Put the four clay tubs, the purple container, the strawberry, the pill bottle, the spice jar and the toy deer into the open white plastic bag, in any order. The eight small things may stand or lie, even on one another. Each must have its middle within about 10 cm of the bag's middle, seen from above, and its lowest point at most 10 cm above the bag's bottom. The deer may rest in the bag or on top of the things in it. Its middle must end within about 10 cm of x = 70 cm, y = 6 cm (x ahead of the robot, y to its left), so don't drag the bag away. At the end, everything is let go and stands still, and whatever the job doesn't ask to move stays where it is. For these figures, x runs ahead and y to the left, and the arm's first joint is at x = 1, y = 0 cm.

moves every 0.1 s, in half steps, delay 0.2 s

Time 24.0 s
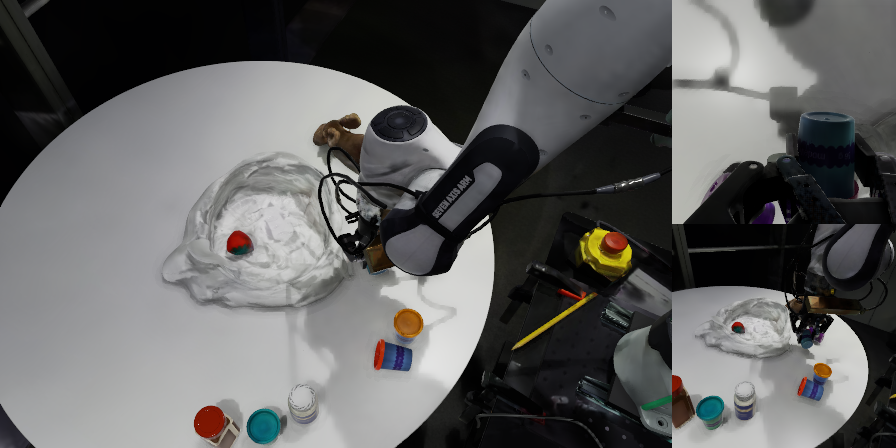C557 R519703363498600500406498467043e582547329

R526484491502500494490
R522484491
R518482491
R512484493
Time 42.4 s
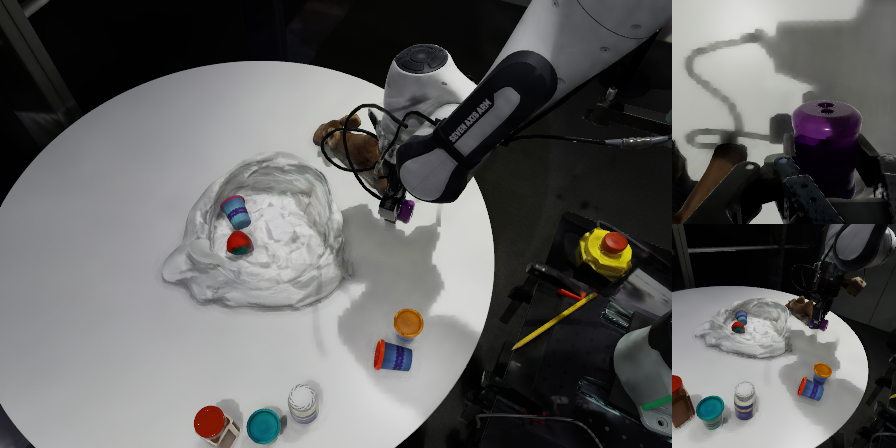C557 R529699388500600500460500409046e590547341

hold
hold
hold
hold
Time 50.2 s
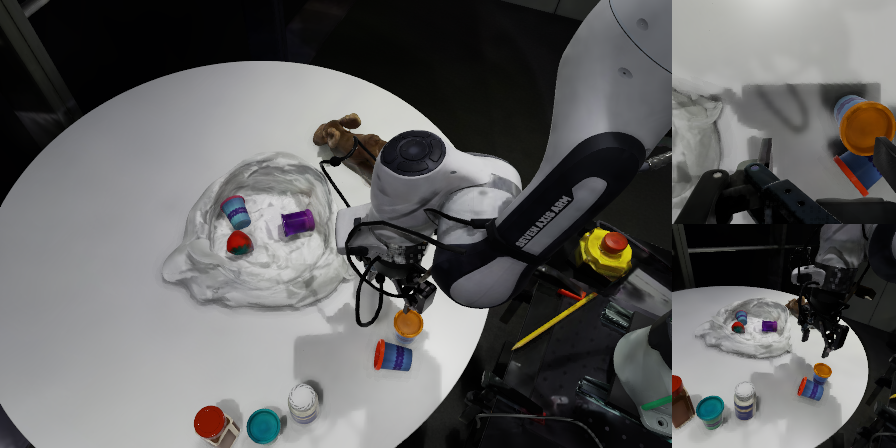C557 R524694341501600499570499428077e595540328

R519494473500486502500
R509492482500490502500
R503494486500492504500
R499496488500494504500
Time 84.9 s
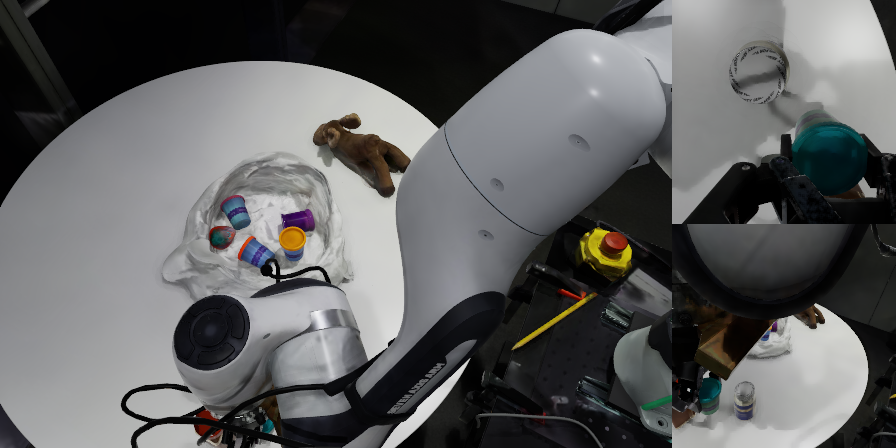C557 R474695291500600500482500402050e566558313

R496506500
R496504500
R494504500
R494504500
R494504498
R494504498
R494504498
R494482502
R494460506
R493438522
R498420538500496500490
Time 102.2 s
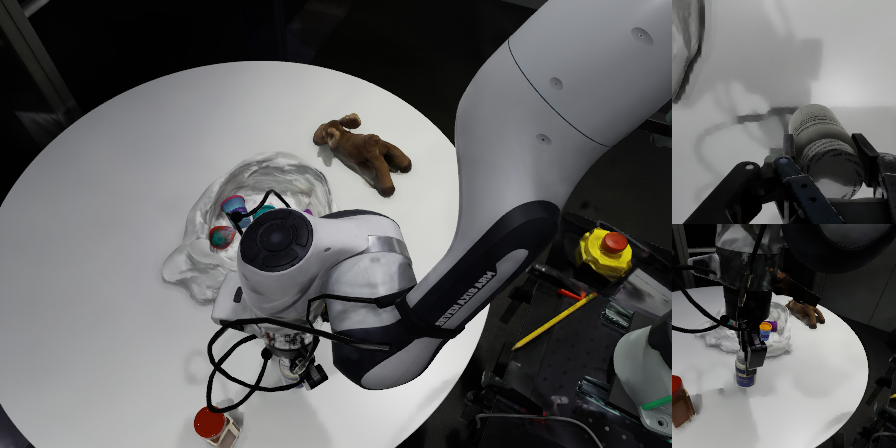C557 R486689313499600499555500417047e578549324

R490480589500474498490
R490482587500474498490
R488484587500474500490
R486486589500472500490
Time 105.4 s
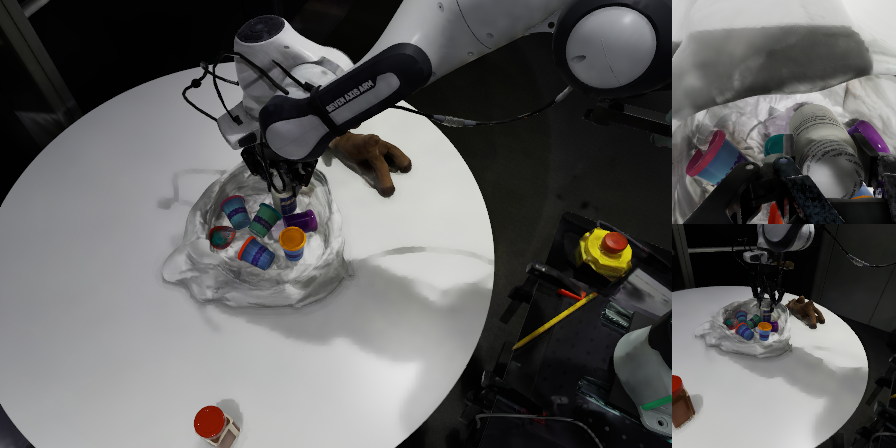C557 R475699398501600496596498473047e572576359

R493518514508498502490
R497514512508498502490
R498510510508498502490
R498508510508498502490
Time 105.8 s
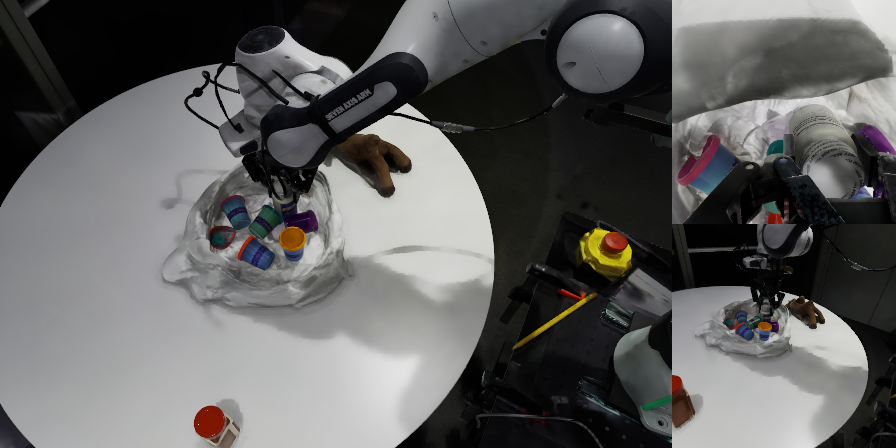C557 R476702397501600496596498473047e571578360

R498508510508498502490
R498508510508498502490
R498510510508498502490
R498510510508498502514
R498510510508498502512
R498508510508498502512
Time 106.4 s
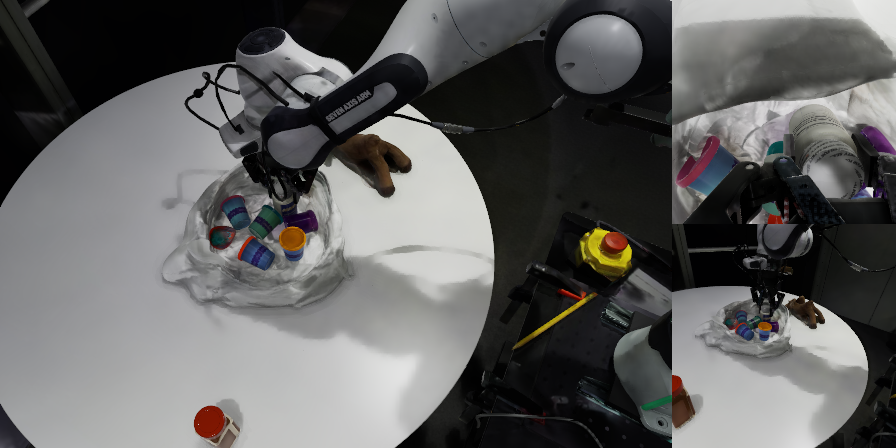C557 R476703397501600496596498473047e571578360

R498508510508498502506
R500508508506500502500
R502506504
R502504502
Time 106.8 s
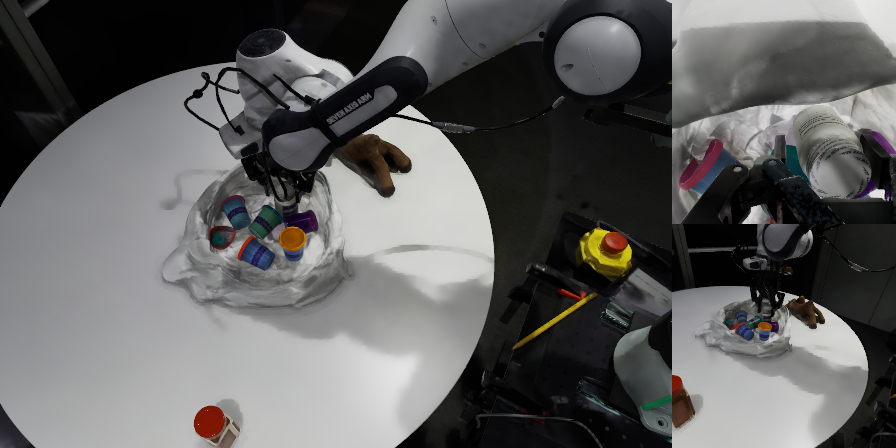C557 R475703398500600498597499474058e571578360

hold
hold
hold
hold
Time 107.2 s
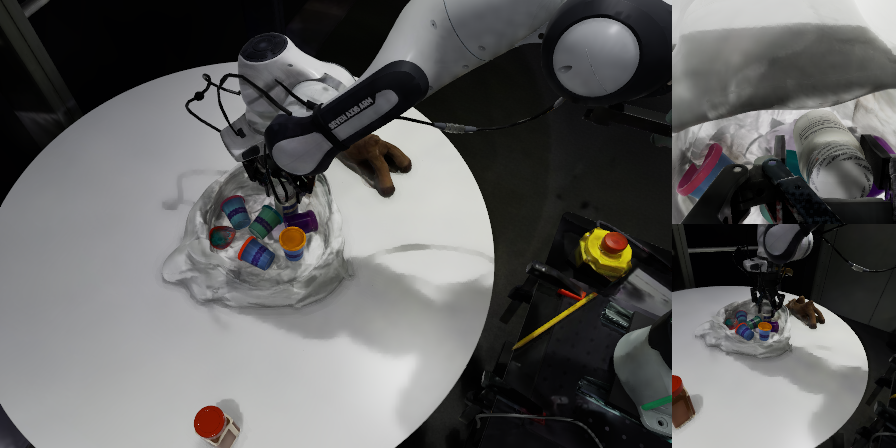C557 R475704399500600500597500474059e571578360

R500476498
R500454496
R497428486
R499408474
R502404450
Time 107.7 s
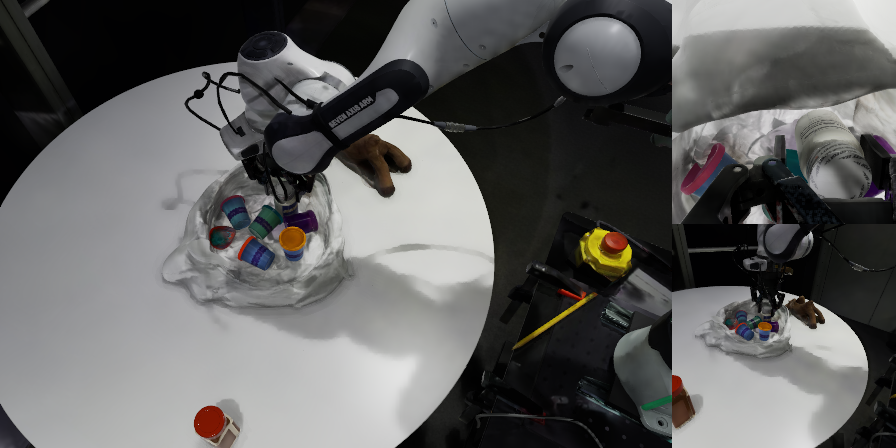C557 R475703399499600500596501474059e571577359

R507410430496502494500
R508424412496504494500
R508438402494506494500
R507452396494506494500
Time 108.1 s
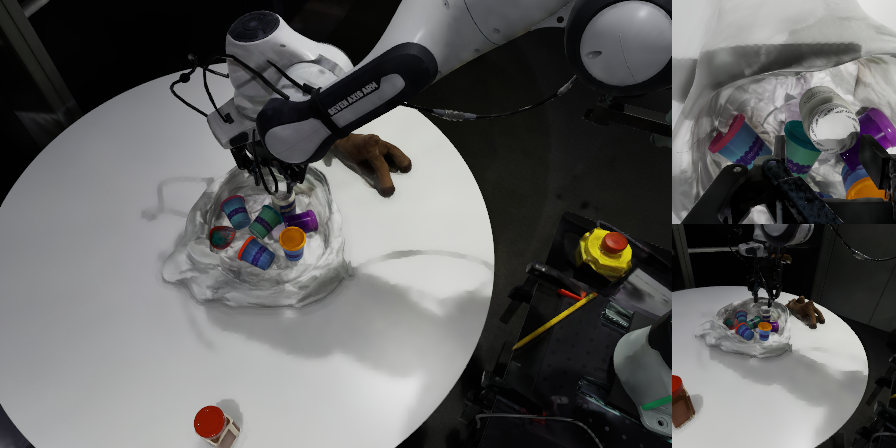C557 R471691395498600502596503473059e573571356

R509460395494506494500
R509468395494508494500
R507472396494508494500
R506476398494508496500
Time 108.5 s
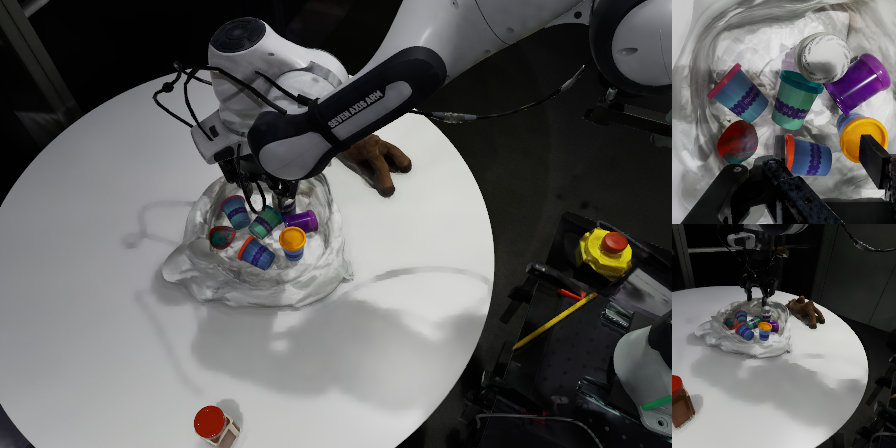C557 R469686381498600502596503471059e573566351

R504480398494508496500
R502482398496508496500
R500482398496510498500
R498482398496510498505
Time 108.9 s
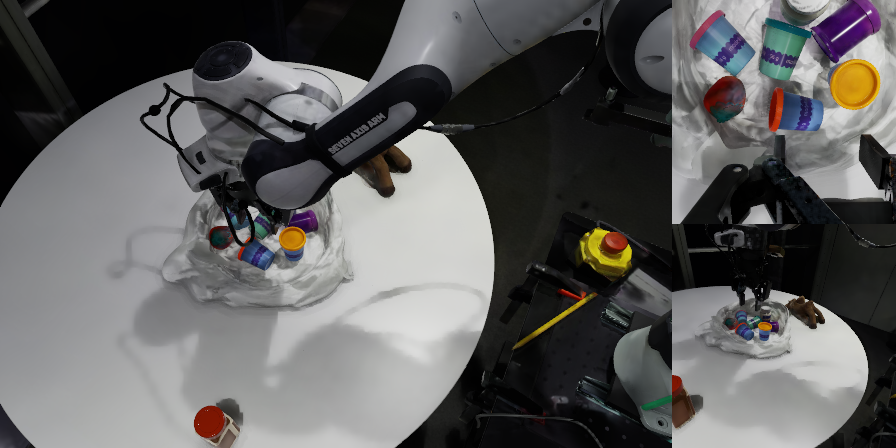C557 R468684367499600502595501468059e572563346

R496482400496510498505
R494482402496508500507
R494484402496508500500
R494484402496508500505
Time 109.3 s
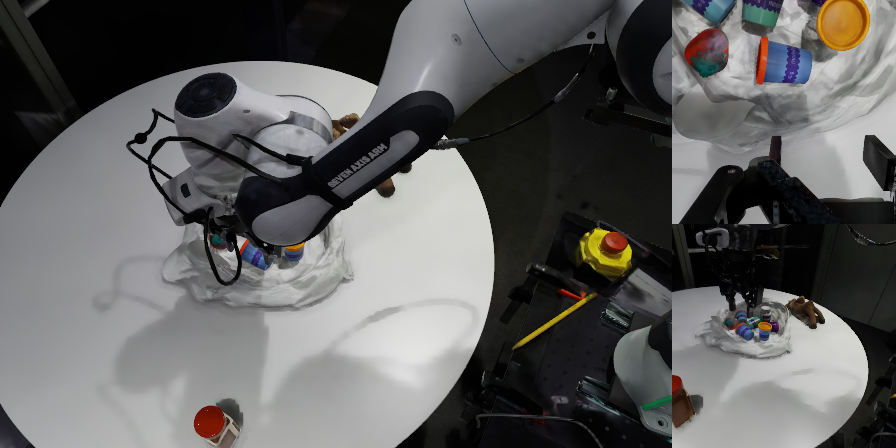C557 R466684353500600502593501464064e571562341

R494484404496510500500
R492484404496510500500
R492484404496510500500
R492484404496508500500
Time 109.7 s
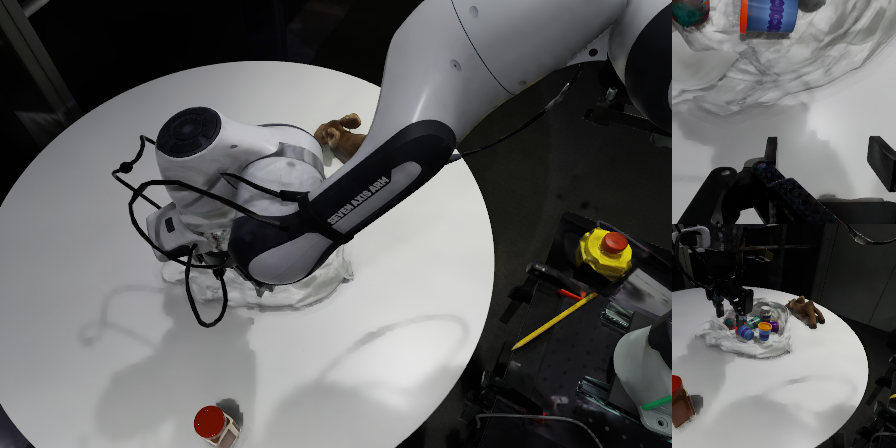C557 R463683339500600501592501461069e569561336

R490484404496508500500
R490484404496508500500
R488486404496508500500
R486486405498508498500
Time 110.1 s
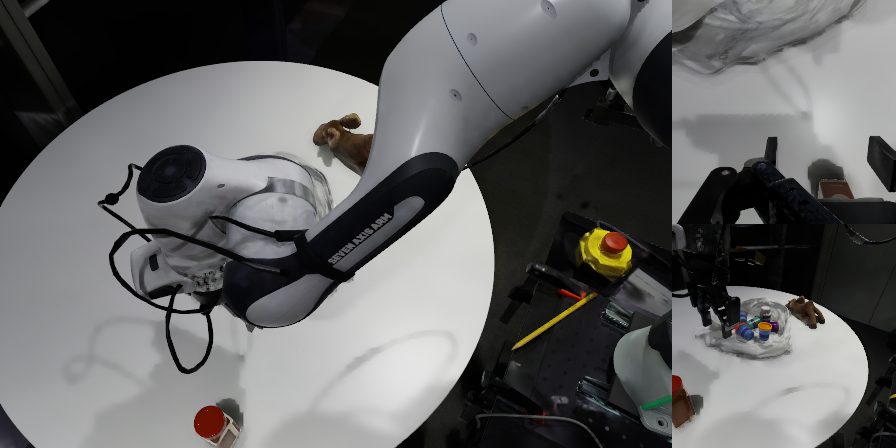C557 R462683324500600501590501457069e567561331

R482486407498508498500
R480488407498508498500
R480492413498506498500
R483496439498506496500
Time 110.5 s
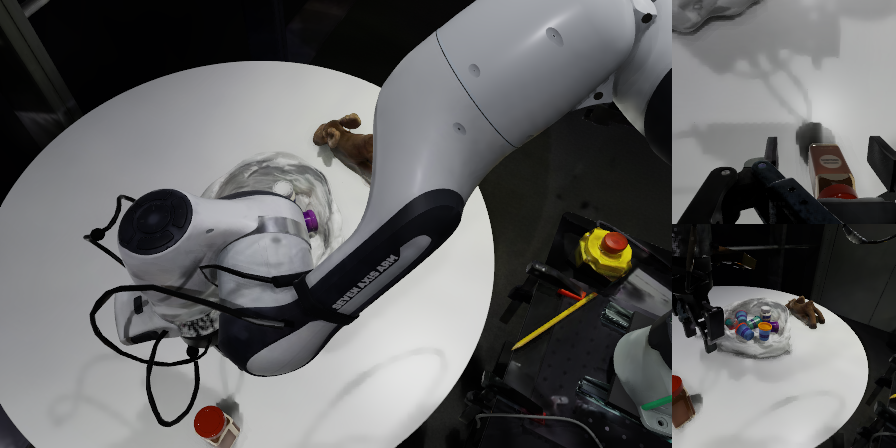C557 R460682310499600501589501454069e566561326

R484502449498504496500
R486504459498504494500
R486504461498504494500
R488502462500504494500
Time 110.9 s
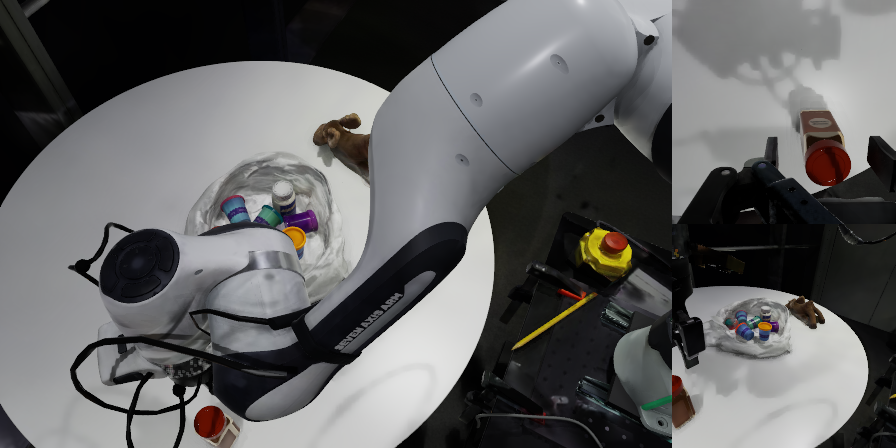C557 R458681299498600500587502452069e565562322

R491500472500502494500
R491502478
R491504484
R491506486
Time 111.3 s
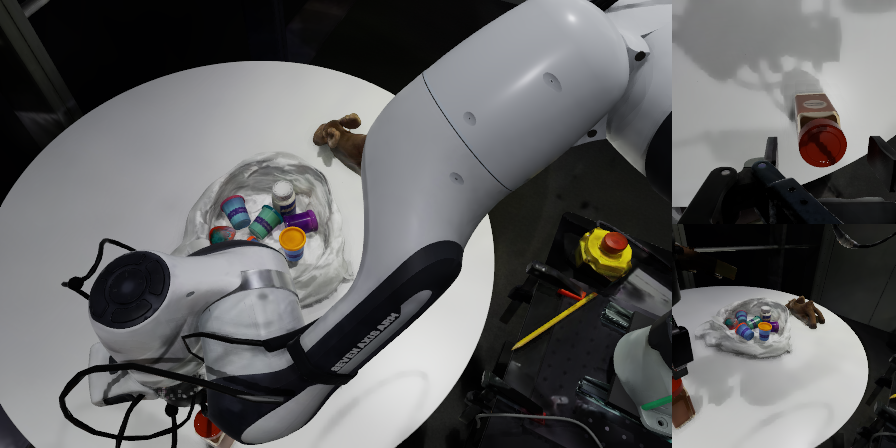C557 R457682294498600499587502450069e563563320

R493508486
R493508484
R493506486
R494504490
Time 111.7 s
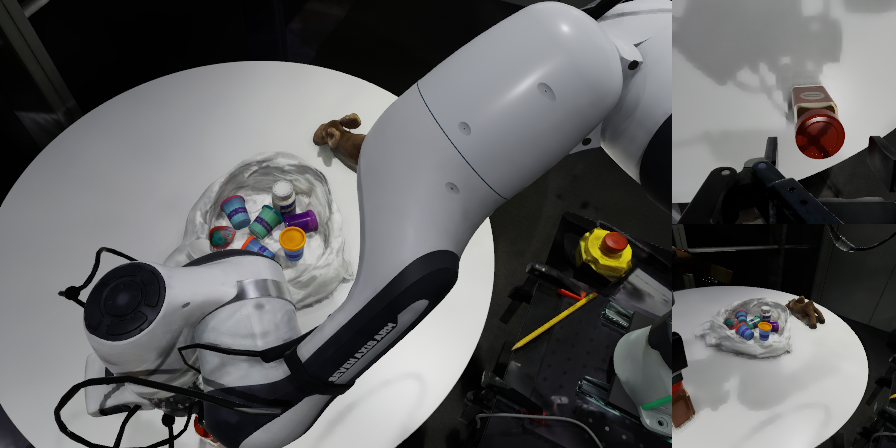C557 R457683291498600499587501450069e562564319

R494502496
R494500502
R496498504
R496498504
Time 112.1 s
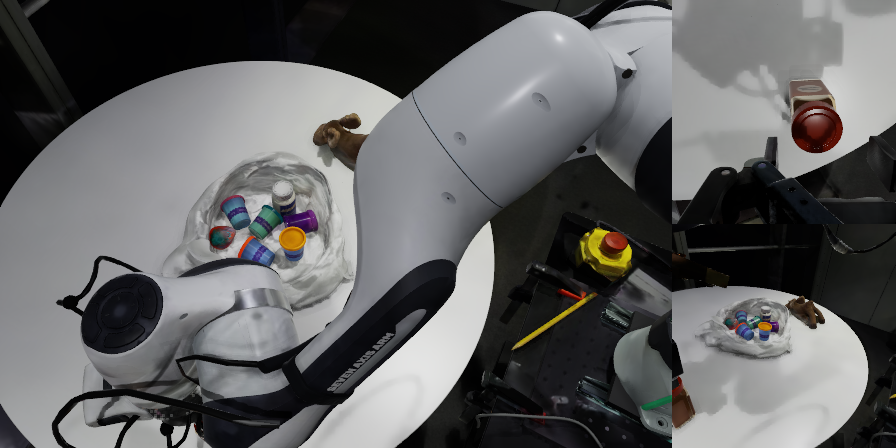C557 R456684289498600499587501450069e561565319

R496498502
hold
hold
hold
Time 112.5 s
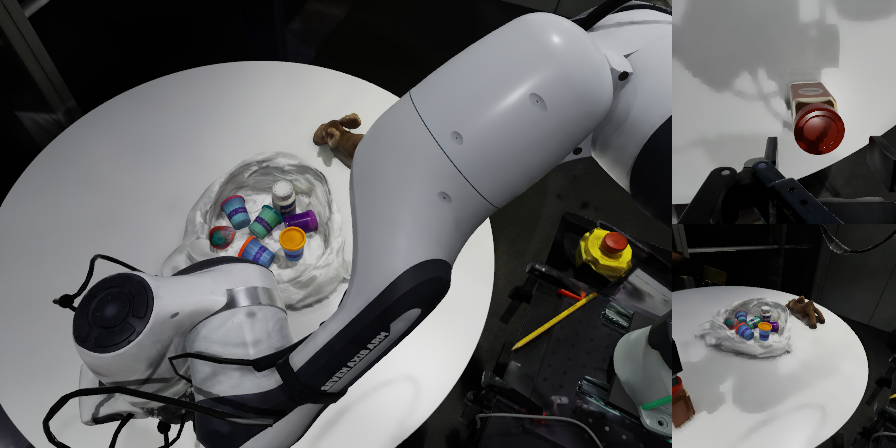C557 R456684290500600500586500450069e561566319

hold
hold
hold
hold
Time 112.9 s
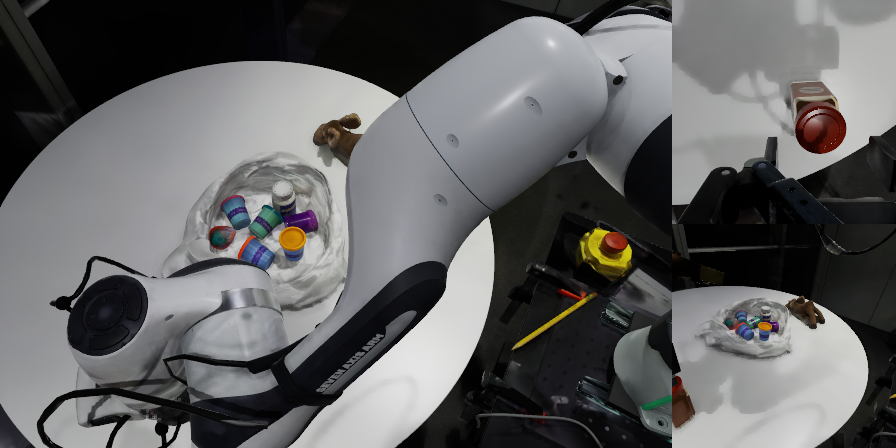C557 R456684289500600500586500450069e560567318

R498518500500492500500
R492536498500484500500
R492560496500484500500
R490576494498488502500
R490578494498494502500
R490572494496496504500
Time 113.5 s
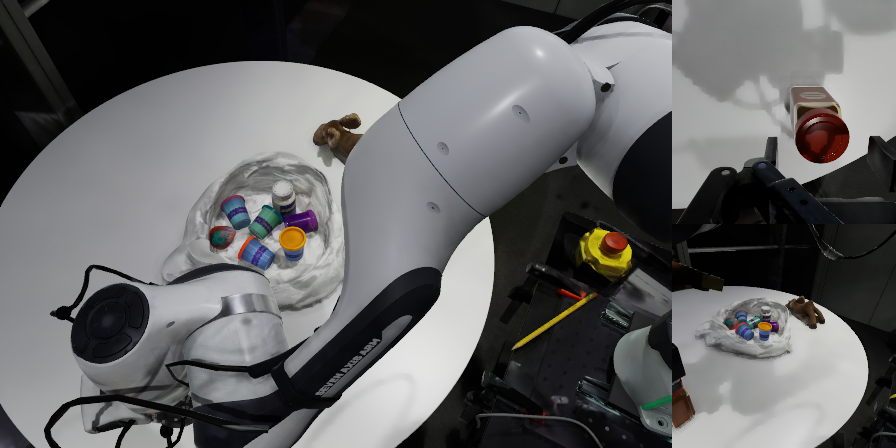C557 R456688290502600501589499454069e559569318

R490556496496498504500
R492540496496498506500
R492522496498498506500
R494510496498498506500
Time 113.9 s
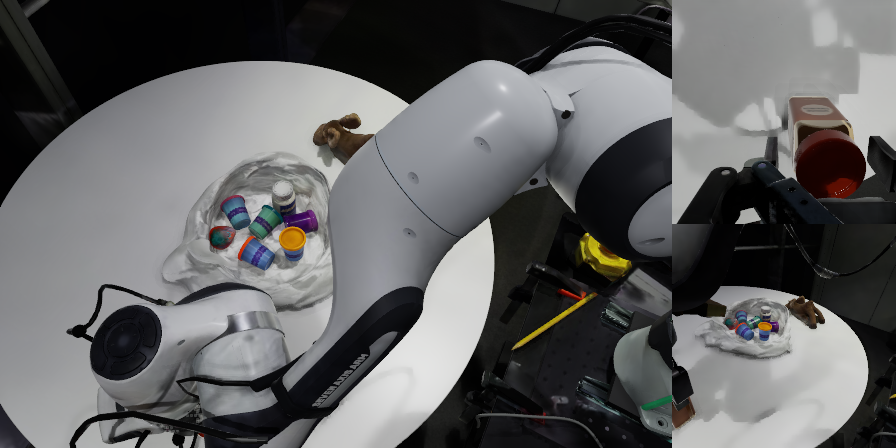C557 R457699290503600501590498456069e556574319

R494504496498498506491
R494502496498498506491
R494502496498498506488
R494504496498500506494
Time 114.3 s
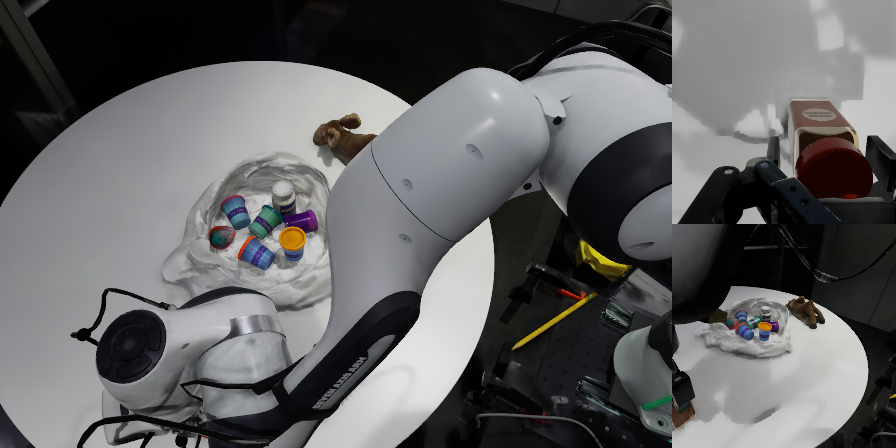C557 R457701290503600501590498456064e555575319

R496502496498500506460
R496502496498500506460
R498502496498500504460
R502500498498500502460
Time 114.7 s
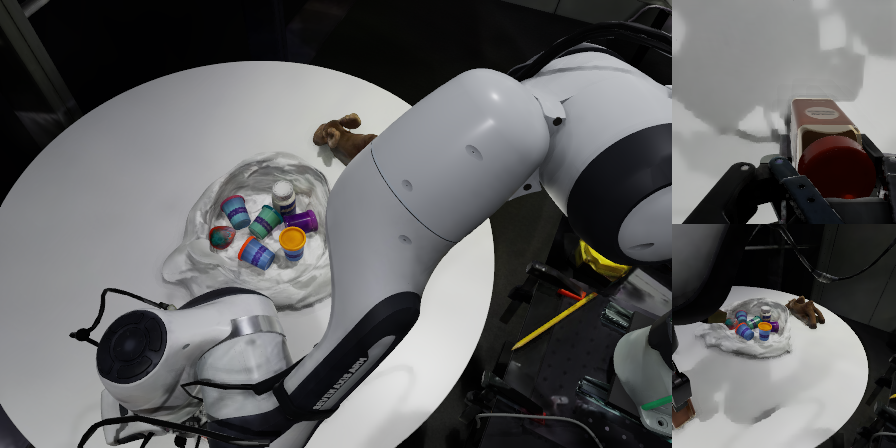C557 R456701290502600501590499456047e555575319

R504490500498500502460
R506478500498500500460
R506452500
R506426502
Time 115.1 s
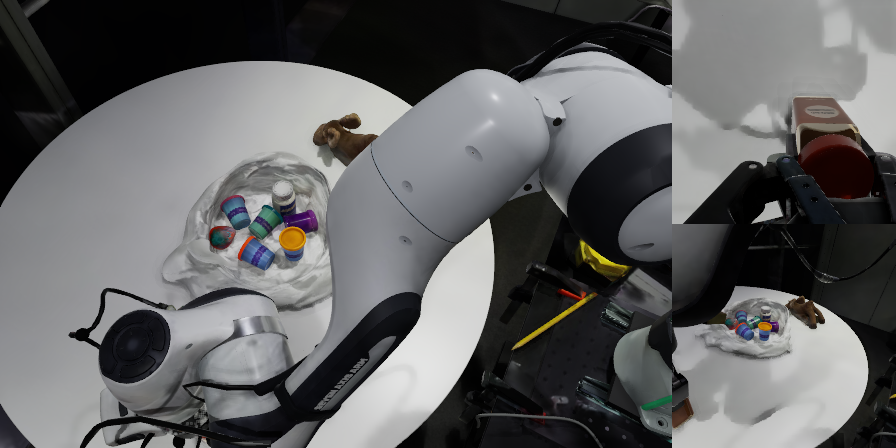C557 R455701289500600500590500456043e555575318

R508410502
R512404499
R520422499
R524446499498500494490
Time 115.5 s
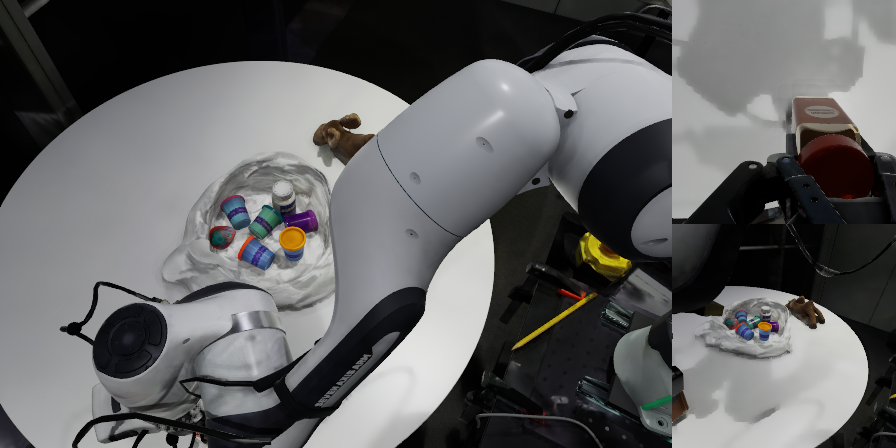C557 R453695289497600500590503456043e556573318

R526466499498500492490
R526476499498500492490
R522478499496500492490
R520476499496500492490
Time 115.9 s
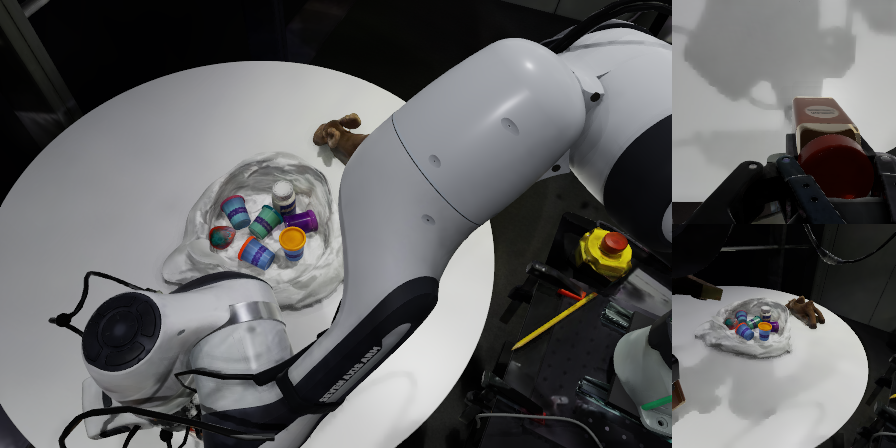C557 R454690289497600501590503457043e558569318

R516476499498500494490
R510480500
R506488500
R504498498
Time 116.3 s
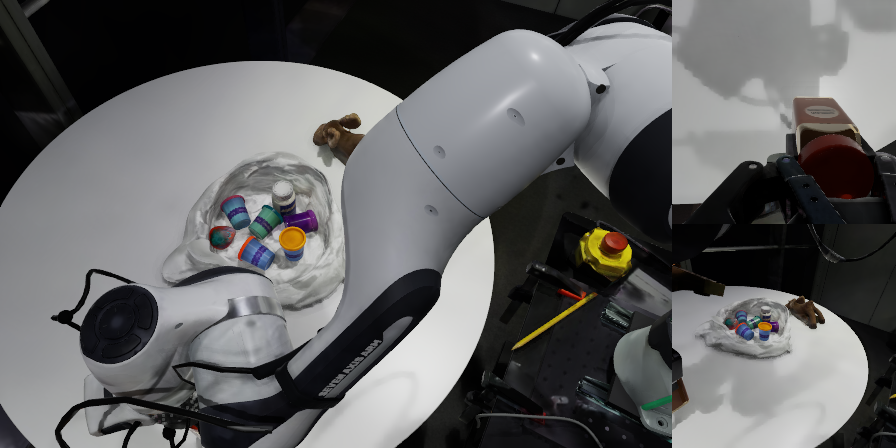C557 R456688290499600500590500456043e559568319

R502504498
R498506500
R496504500
R494504500
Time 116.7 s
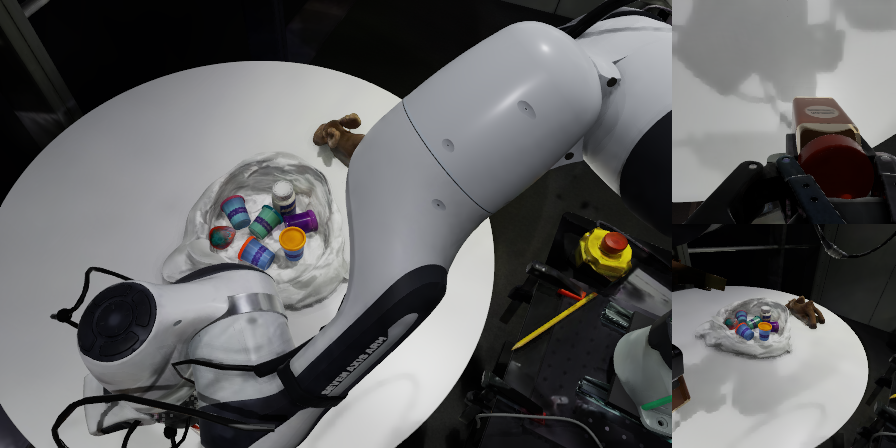C557 R457686289500600500590500457043e560567319

R494502500
R494502500
R494502500
R494502500
R494502500
R495492518
R496482536500502500490
R499476562500506500490
R502472582500510500490
R506470592500512500490
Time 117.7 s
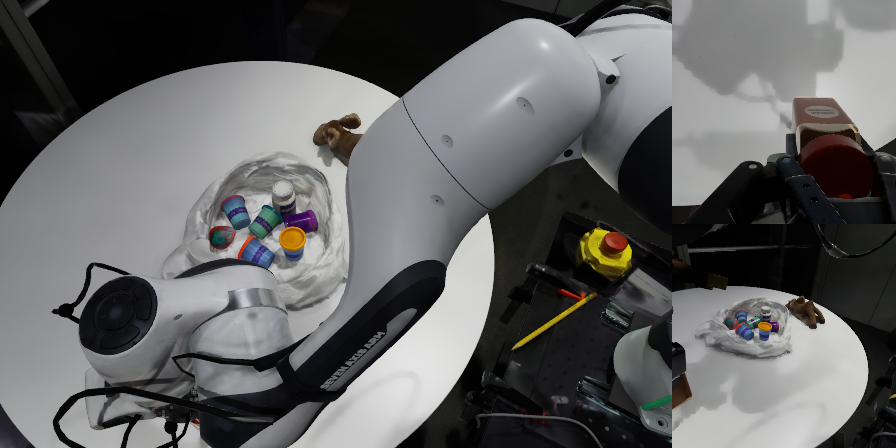C557 R456686292500600500590500456043e560567320

R512470594500512500490
R518474593502512498490
R522476591502512498490
R524478589502514498490
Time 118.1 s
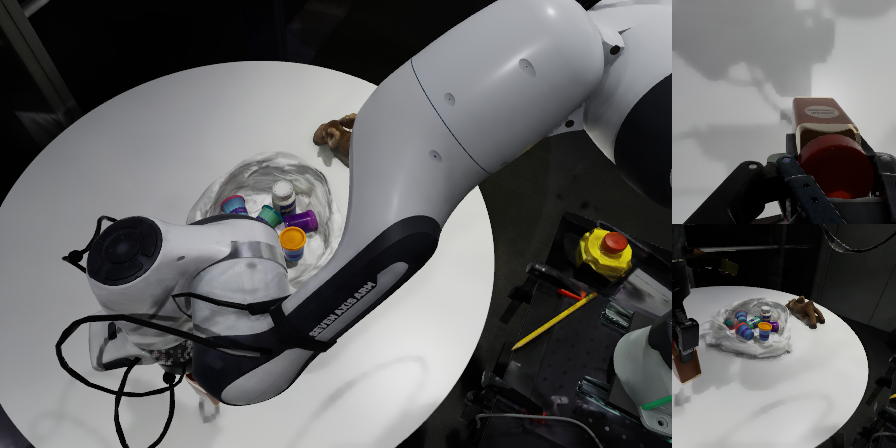C557 R455683305499600499587500451043e562565325

R524478589502514498490
R524478589502516498490
R524478589502516498490
R524478589502516496490
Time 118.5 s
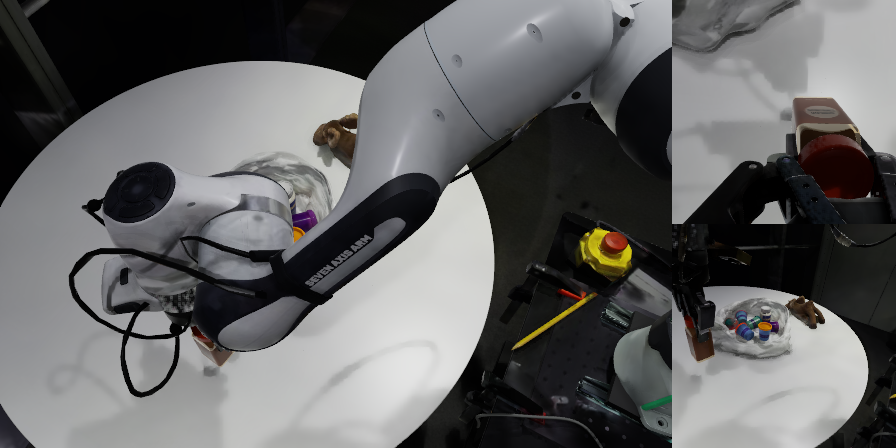C557 R455681320499600499583500444043e564564329

R524478587502516496490
R522478587500516496490
R518478587500516498490
R516478587500516498490
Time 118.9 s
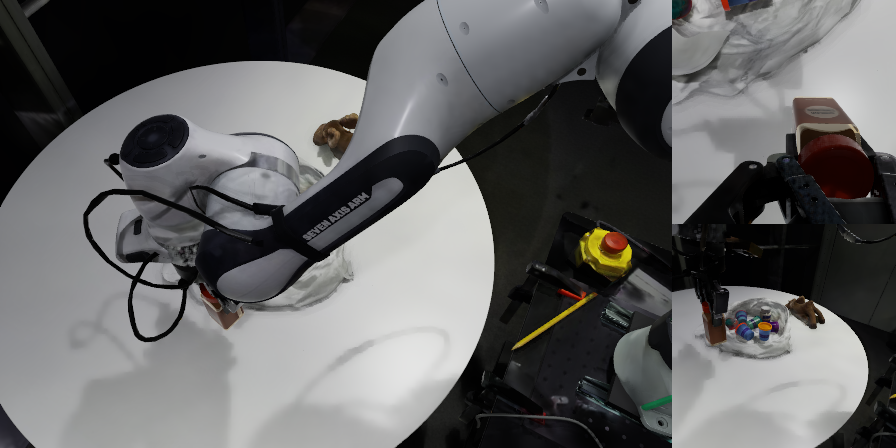C557 R457679334499600499578500437043e566563333

R512478590502516498490
R510478588500516498490
R510478588500516498490
R508478588500516498490
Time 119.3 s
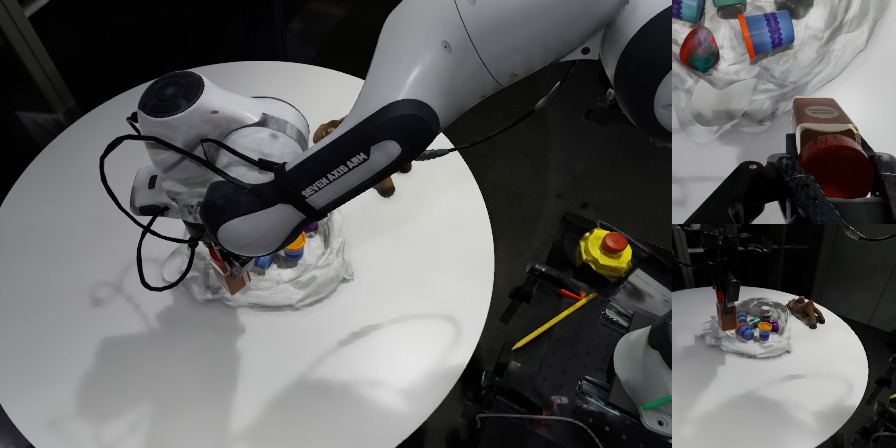C557 R459677348499600500572501431043e568562336

R508480588500516496490
R506482588500516496490
R504484586500516498490
R500490588498516498490
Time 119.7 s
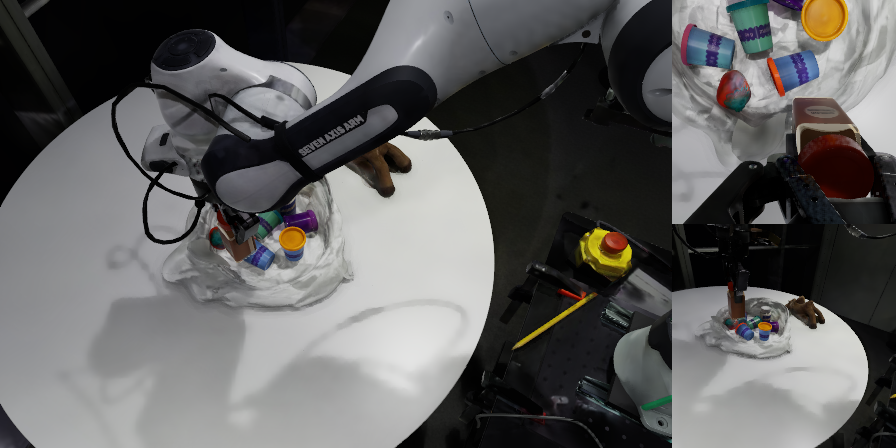C557 R460674362499600500566501425043e570562340

R498496588498516498490
R496502590498514498490
R494508590498514498490
R492516590498514498490
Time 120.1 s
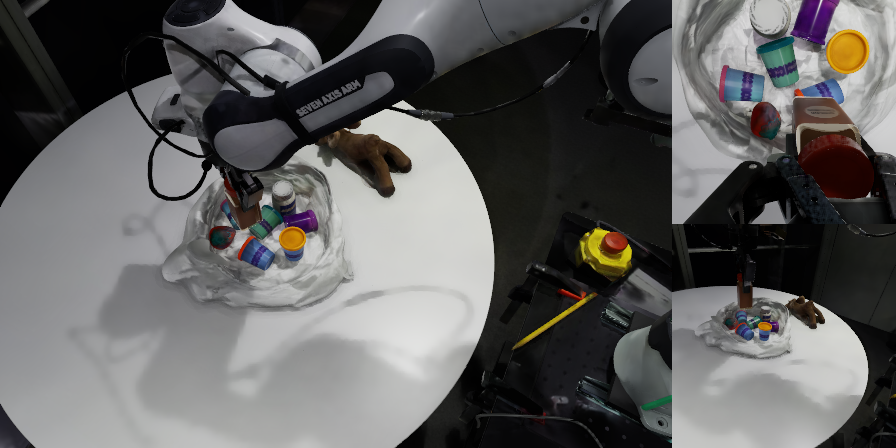C557 R462671376499600500559501419043e571563343

R490522591498514498490
R488538587498512498490
R484550585498510498490
R483570567498506498490
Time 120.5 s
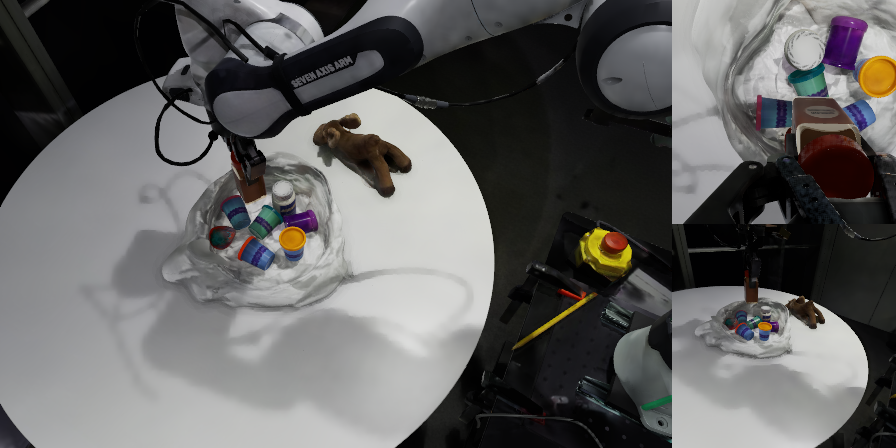C557 R462672390499600501553501415043e569568347

R482584551
R483592529
R483588515
R482572509
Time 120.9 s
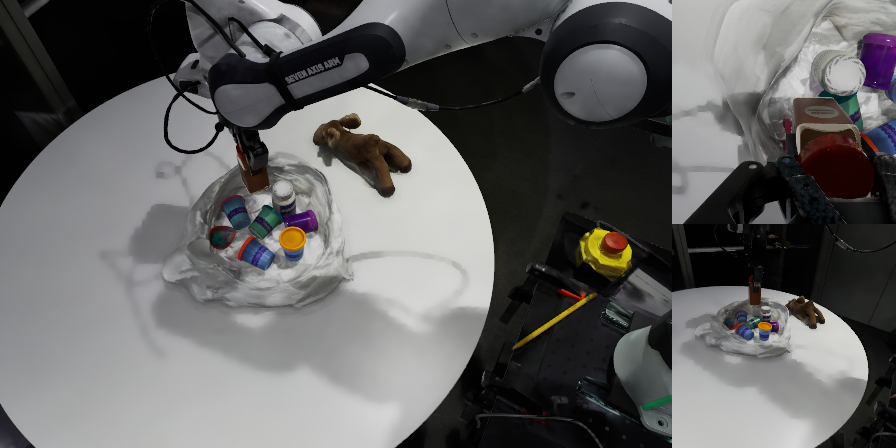C557 R462681399500600500550500413043e567576352

R482560509
R484548509
R486542509
R488534507
